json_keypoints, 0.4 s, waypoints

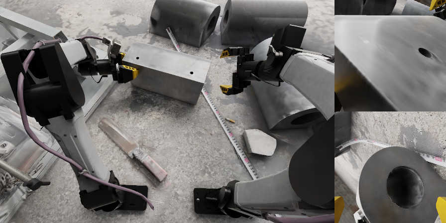R 416 -181 140, 54 50 -68, -74 -11 -67, 94. L 462 157 114, 28 -94 -21, -88 -34 34, 94. Camera 57 4 559, 42 3 -91, 4 -100 -2
{"right": {"points": [351.6, -240.1, 221.3, 458.5, -174.3, 177.7, 374.5, -186.8, 101.7]}, "left": {"points": [427.9, 269.7, 138.6, 411.9, 137.9, 133.1, 511.8, 176.7, 94.1]}}

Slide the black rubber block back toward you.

{"right": {"points": [350.7, -239.7, 220.9, 458.0, -174.5, 177.5, 374.2, -186.6, 101.5]}, "left": {"points": [408.0, 250.0, 160.0, 389.5, 118.5, 158.4, 483.5, 155.3, 105.4]}}
